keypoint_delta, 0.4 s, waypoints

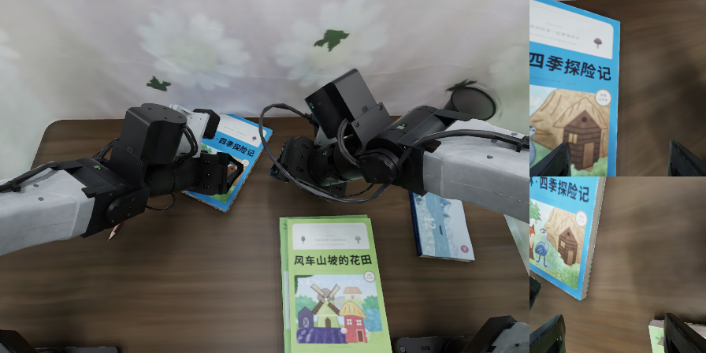R 51 463 234, -47 85 24, 85 51 -15, 63. L -69 482 267, 53 68 50, 85 -39 -36, 61. Camera 565, 1 89 45, 100 -1 0

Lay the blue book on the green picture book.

R408538568512498534511503503 L418529591518490473526481513
